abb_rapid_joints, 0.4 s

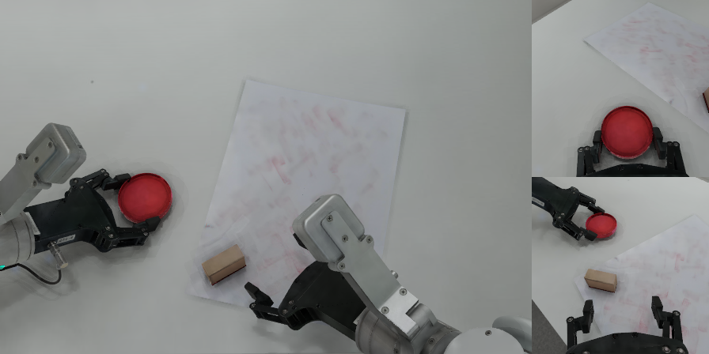R joints 39 34 -61 -100 55 35 -9, 496 44 65, 56 61 -56, 74 -67 2, 69. L joints -46 41 51 -55 -35 9 -49, 588 220 19, 49 -68 -54, -81 -59 0, 61. Camera 271 59 722, 45 1 -89, 1 -100 0
T_ROB_R: MoveAbsJ [39.4,33.7,-61.0,-99.6,54.6,35.3,-9.1], vmax, fine, tool0;
T_ROB_R: g_MoveTo 69.2;
T_ROB_L: MoveAbsJ [-45.6,40.6,51.2,-54.7,-35.5,8.5,-48.6], vmax, fine, tool0;
T_ROB_L: g_MoveTo 61.0;

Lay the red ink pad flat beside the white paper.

T_ROB_R: MoveAbsJ [30.6,18.0,-58.0,-100.4,56.8,38.5,-38.1], vmax, fine, tool0;
T_ROB_R: g_MoveTo 70.4;
T_ROB_L: MoveAbsJ [-45.4,40.1,51.3,-53.8,-35.3,7.7,-48.6], vmax, fine, tool0;
T_ROB_L: g_MoveTo 20.5;
